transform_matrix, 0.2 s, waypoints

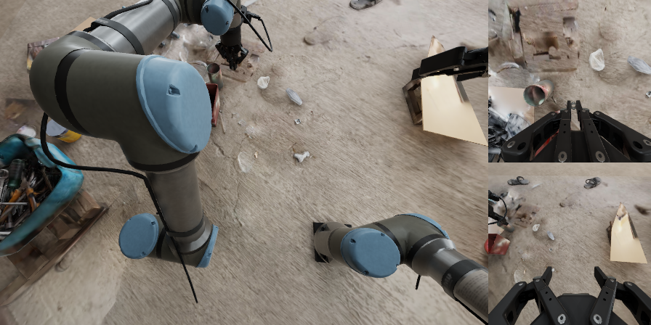R 373 -367 437, 48 1 -88, 1 -100 0, 88. L 673 110 164, 0 0 -100, -35 -94 0, 14. Camera 57 10 749, 31 5 -95, 6 -100 -3
right matrix: 0.877 0.014 0.481 0.373 0.013 -1.000 0.006 -0.367 0.481 0.001 -0.877 0.437; gripper: 0.088
left matrix: 0.935 -0.354 -0.003 0.673 -0.354 -0.935 0.004 0.110 -0.004 -0.003 -1.000 0.164; gripper: 0.014

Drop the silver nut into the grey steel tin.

left matrix: 0.935 -0.356 0.001 0.717 -0.356 -0.935 0.005 0.213 -0.001 -0.005 -1.000 0.131; gripper: 0.000
